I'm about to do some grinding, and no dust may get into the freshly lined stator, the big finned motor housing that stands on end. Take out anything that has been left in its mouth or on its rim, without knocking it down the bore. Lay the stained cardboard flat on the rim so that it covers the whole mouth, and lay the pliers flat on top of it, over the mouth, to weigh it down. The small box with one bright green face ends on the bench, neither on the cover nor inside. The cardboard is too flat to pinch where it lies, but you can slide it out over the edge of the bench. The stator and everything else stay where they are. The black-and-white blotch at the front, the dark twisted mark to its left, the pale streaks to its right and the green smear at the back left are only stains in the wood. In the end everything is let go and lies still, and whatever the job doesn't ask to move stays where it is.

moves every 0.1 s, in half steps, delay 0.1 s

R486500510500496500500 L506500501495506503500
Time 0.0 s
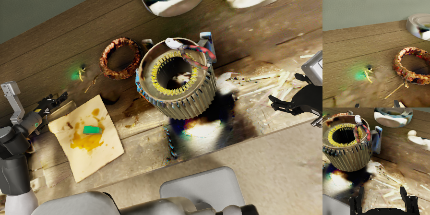C563 R526642307453559566581498559071e555650201 L328675341504559581600498496071e325666214

R473500520498490502500 L512502504493514505500
R440500542495480503500 L521502507484530512500e462422515
R417500559495472503500e538450574 L529504508477540517500e459400533
R399500569495468503500e539436592 L527500510475546521500
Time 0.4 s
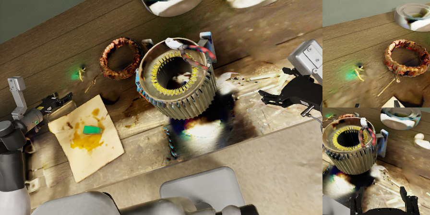C563 R517641313446559560575500567071e558648209 L334677341515566573598501479071e321658217

R399508573492470501500 L533496511475550521500
R394506576492472499500 L531500498479552519500
R396504578494476497500 L532504486483554518500
R398504579497484495493 L526516461490556517500
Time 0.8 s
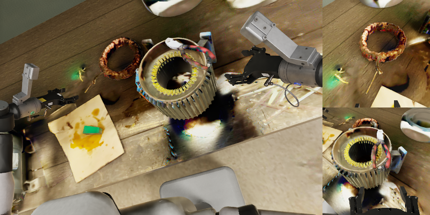C563 R497642329435560546560504580071e563637230 L341678341529580552582507443071e317642226

R400504579497488494493 L526520443496558514500
R398504579499490490490 L514534415501558508491
R400506581499494490494 L512538399505560505491
R402508577499494490492 L507544392508556503490e484482429
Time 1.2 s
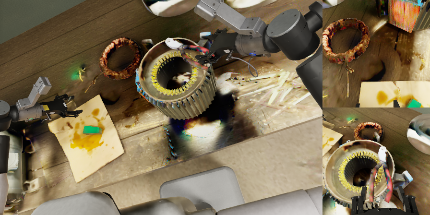C563 R478642346435564541555502583061e560627253 L347683327542583536549513414066e316637222

R407508574499496490494 L509542394508554501494e487480434
R430506553499496492495 L501532421506536503495
R455506532499496494500 L501520450502522500500
R482504516 L502510474500512500500
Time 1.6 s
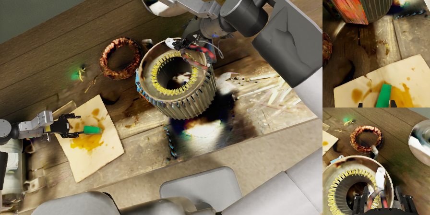C563 R462642358438567540553499585054e551619271 L349690310551582525518518403058e314635211

R493504505 L499504492
hold
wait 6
R493518505500502500500 L504518501
R486534510500504500500 L510534503
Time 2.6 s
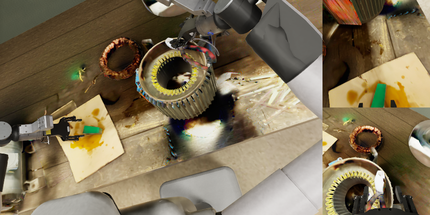C563 R460643360438568540553498585053e549619273 L349691308552582523515518403057e313635210

R479546507498504502500 L516550504
R479548507 L520556505
R485544504e495492503 L518554503
R490538501e498488500 L514546502498502500500
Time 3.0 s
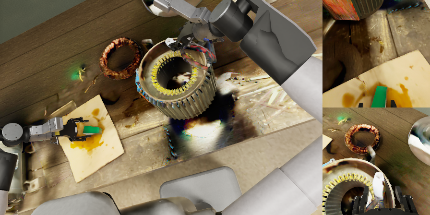C563 R457652363439568541555499583053e548620274 L351700309551582524515519403057e314637212

R498514502 L508524503
L504508503
R496494499
R498496500
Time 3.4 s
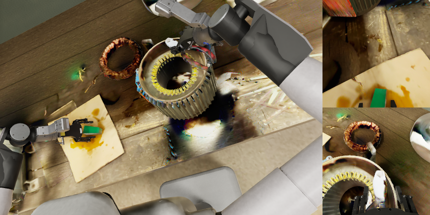C563 R457656363439568541555499583053e548619274 L353704309552583522514518403057e314638213

R498496498
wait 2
R500502500
R500504500
R500506500
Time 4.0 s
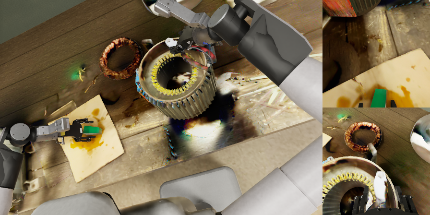C563 R456655363439568541555499583053e548619274 L353705309552583522514518403057e314638213

R502508500
R502510500
R500512500
R500512500
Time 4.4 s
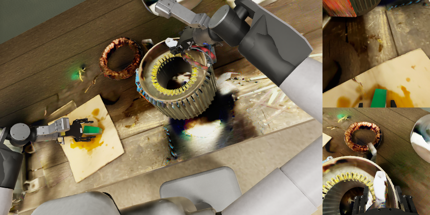C563 R456656363439568541555499583053e548619274 L353705309552583522514518403057e314638213

R500510498e500490498
R502510498e500490498 Le498488500
R502504500 Le498486500
R500504502
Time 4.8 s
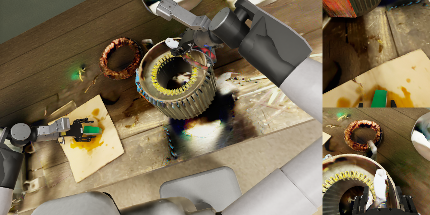C563 R456658363439568541555500583053e548618274 L353705309552582522514518403057e314637213

R500506500
R500508500
R500510500
R500512500
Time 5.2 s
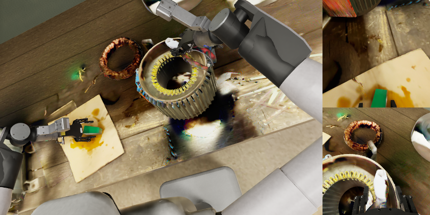C563 R456659363439568541555499583053e548618274 L353705309552583522514518403057e314637214

R502510500
R502508498500500498460 L500500500500500500460
R502506500500502498460 L500500500500500500460
R500506498500500500460 L500500500500500500460
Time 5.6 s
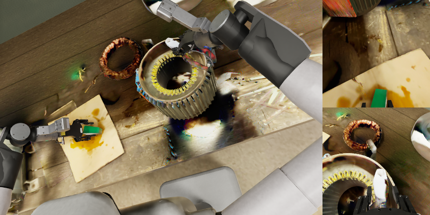C563 R456660363439568541555499583035e548619274 L353704309552583523514518403039e314637213

R500504498498500500472 L500502498500500500469
R500504500498500500472 L500500498500500500469
R500500500500500500472 L500500500500500500469
hold
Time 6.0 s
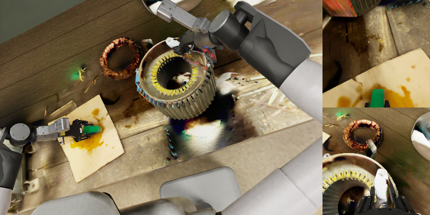C563 R456660363439568541555499583029e548619274 L353705309552583523514518403032e314636213

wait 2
R500482500 L500482500
R500464500 L500466500
R528432504500504500490 L523456521502482500490
R554406506502506502490 L547456541502464500490
R593414511506512503490 L579486556502452500490
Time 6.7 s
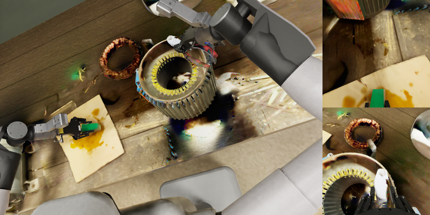C563 R460654362440570540556500583029e549618272 L355699312549583527524517404032e314636214

R618434511506516503490 L593516568502444500490
R622444511504520503490 L610518566498452500490
R616440510501522504490 L609502572500460500490
R582450507503516505490 L606488576502468498490
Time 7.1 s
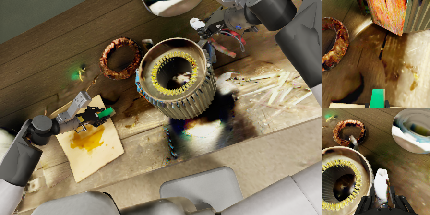C563 R483642363445569547565500576029e555618265 L372700326533583544559518421032e316640223

R553460508504510503490 L601490571500472498490
R522478503 L563516543500484498490
R508484503 L532540517
R500490500 L504544503e502502502
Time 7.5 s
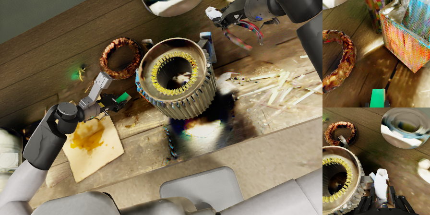C563 R492638364448569551570500572029e556619261 L387701338526582550571519432032e324649238

R500490502 L502532500e500492502
R500492502 L496514501500498502524
R500492502 L494504501500498500524
R498494500 L498500500500500500520
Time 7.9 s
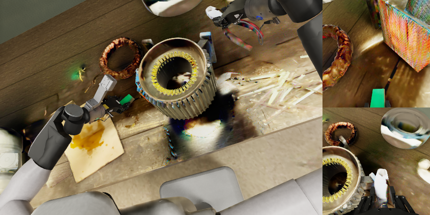C563 R492637364448568551570500572029e556619261 L388706338526583550572518432049e325650238

R498494500 L498500500500500500505
R498496500
hold
hold
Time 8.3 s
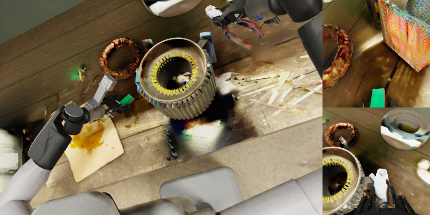C563 R492636364448568551570500572029e556619261 L388706338526583550572518432054e324649238

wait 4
L497486494
L492470485
L478436473500498498500
L465412463
L421440485499484496485
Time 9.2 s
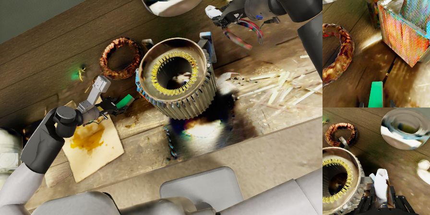C563 R492636364448568551570500572029e556619261 L385699333527583549572516433054e322647234

L386480506495472491485e474466454
L367510514491466491475e480472459
L364514519493466491483
L370518520493466489474
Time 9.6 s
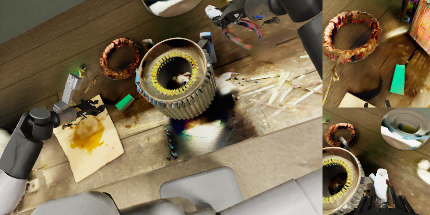C563 R492636364448568551570500572029e556619261 L363695333523583550584509446031e317641226

L370520522493464489482
L372516530494464487487
L374514537496462485500
L388516547500460488500
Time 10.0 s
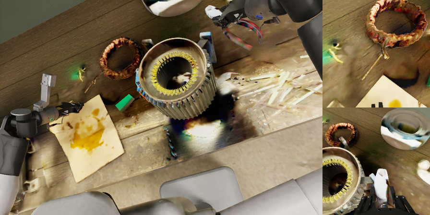C563 R492636364448568551570500572029e556619261 L337699338517584551595499469005e317641224

L399520554502458488500
L447532535501476492500
L484540512500492498500
L504528503
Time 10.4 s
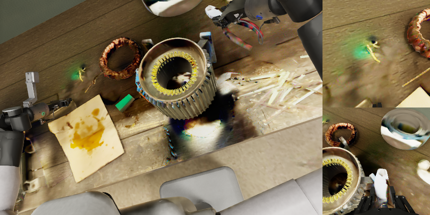C563 R492636364448568551570500572029e556619261 L320703346511583555599493491002e319643229

L504512501e500494502
Le498490502
hold
hold
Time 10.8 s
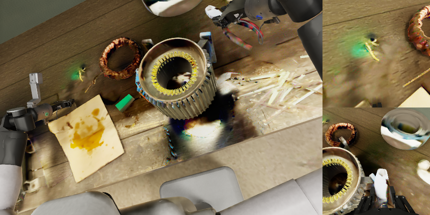C563 R492636364448568551570500572029e556619261 L321706346511583555599493491002e319643230

hold
hold
L500506500
L500512500
L500518500
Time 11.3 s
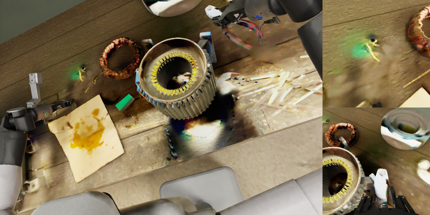C563 R492636364448568551570500572029e556619261 L321706346511583555599493491002e319643230

L500518500
L502518498
L502518498
L504520501
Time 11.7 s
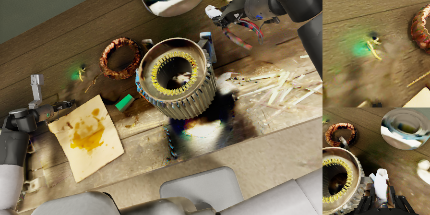C563 R492636364448568551570500572029e556619261 L320709346511583555599493491002e319644230

L504520501
L504518499
L502514498
L500500500
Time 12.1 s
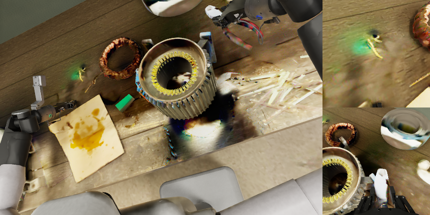C563 R492636364448568551570500572029e556619261 L320711347511583555599493491002e319645230

L500500500500500500500
L500502500500500500505
L504502501500500500505
L512500490
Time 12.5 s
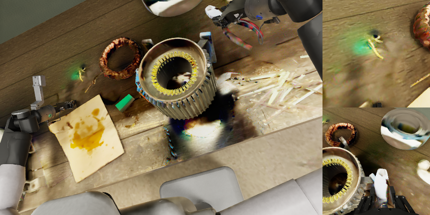C563 R492636364448568551570500572029e556619261 L319711347510583555599493491002e319645230

L517500478
L523500465498504498500
L528500458
L534502442500504500500
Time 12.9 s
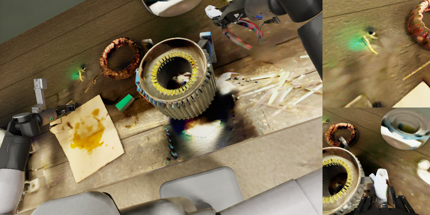C563 R492636364448568551570500572029e556619261 L323711342511582555599493491002e318644225

L542504429
L543506423498506500500
L545506424498506500500
L543508423496504499500
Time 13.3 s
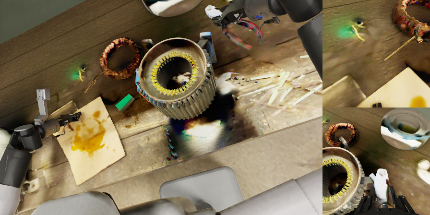C563 R492636364448568551570500572029e556619261 L330710329512582556599493488002e315642213

L545508422496506499500
L537508437498506500500
L527510451
L516510472
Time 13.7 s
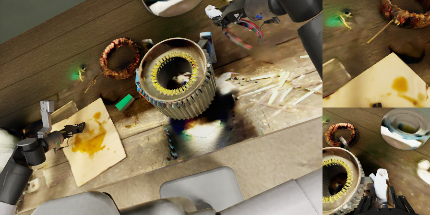C563 R492636364448568551570500572029e556619261 L337710317514582556599494486002e314638204

L508510485
L505510491
L505510491
L505510491
L505510491
L505510493
L505510493
L502496498
L499484504
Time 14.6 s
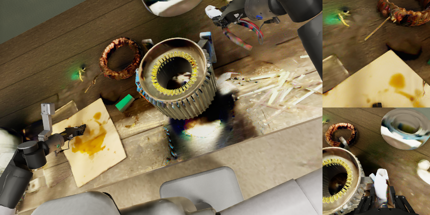C563 R492636364448568551570500572029e556619261 L338710316514582556599494485002e314637203

L485470536496502501500
L472456571495504503500
L461462602495506507500
L456476613495506509500
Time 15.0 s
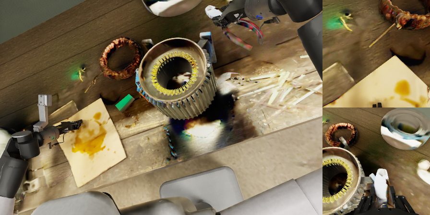C563 R492636364448568551570500572029e556619261 L332705326513586550598496482002e315639213

L461496608493506507500
L464510598493506507500
L480520556497502506500
L495524522
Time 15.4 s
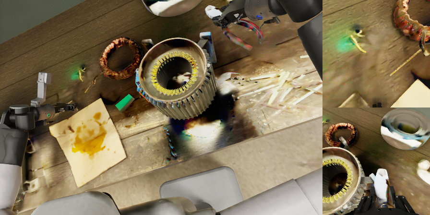C563 R492636364448568551570500572029e556619261 L326707342510588545598500479002e319642231

L502520502
L502508500e501492506
L501498504e499490506
L497496504
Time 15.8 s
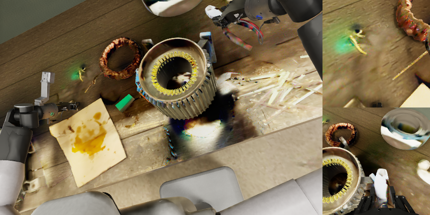C563 R492636364448568551570500572029e556619261 L326710343510589545598500479002e320642233

L497496504
L500498502
L500498502
hold
L500504502
L500510502
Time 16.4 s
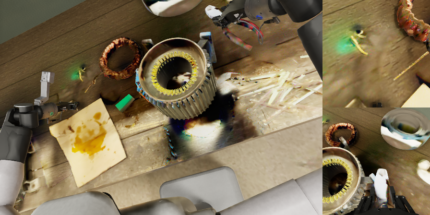C563 R492636364448568551570500572029e556619261 L325710344509588546598501479002e320641233

L502516500
L502520498
L502520498
L502520498
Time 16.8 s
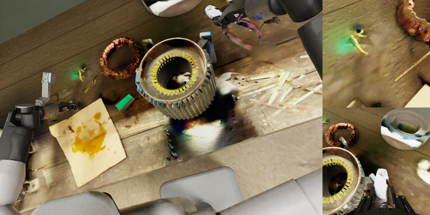C563 R492636364448568551570500572029e556619261 L325712344510588546598500479002e320642233

L503518496e501492504
L500500500500500500500
L500500500500500500500
hold
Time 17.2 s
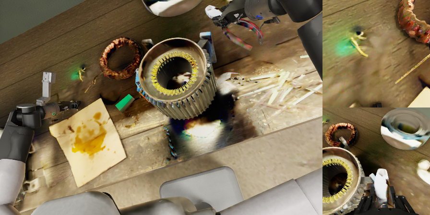C563 R492636364448568551570500572029e556619261 L326712345510587548598500479002e320641234

hold
L502504488
L505504478498500500500
L508506469494500501500
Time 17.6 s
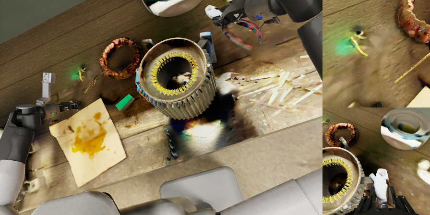C563 R492636364448568551570500572029e556619261 L326712344510587548598500479002e319641232

L509506465494500501500
L516506458
L519506450498502500500
L524506445
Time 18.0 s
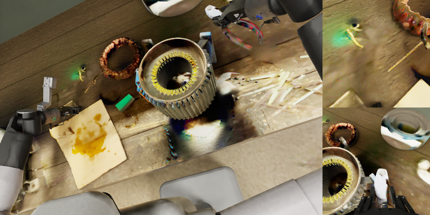C563 R492636364448568551570500572029e556619261 L328712338509588546598500479002e318640227

L526506443498504500500
L526506443
L526506443
L526506443498504500500e490482458
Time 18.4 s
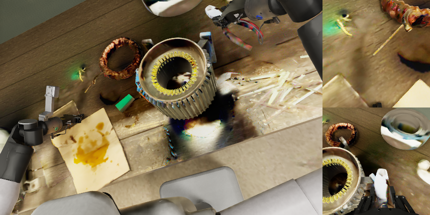C563 R492636364448568551570500572029e556619261 L333712327510588546598500478002e315639218

L526506443e492480458
L521506448
L520506456
L512506473
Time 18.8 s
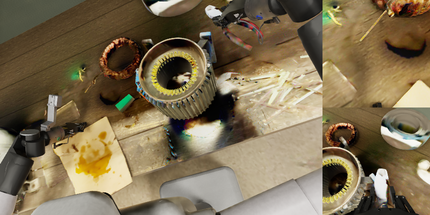C563 R492636364448568551570500572029e556619261 L337712318511588546597500477002e314637211

L506506487
L503506494
L501506494
L501506494
L503504494
L501504496
L501504496
L501504496
L499488504
L497474510
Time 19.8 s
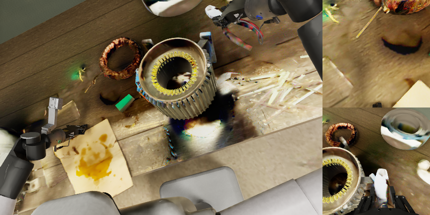C563 R492636364448568551570500572029e556619261 L338712316511588545597500476002e313636209

L515452522514504514500
L536432533528508528500
L564444521537512538500
L571460514543512542500
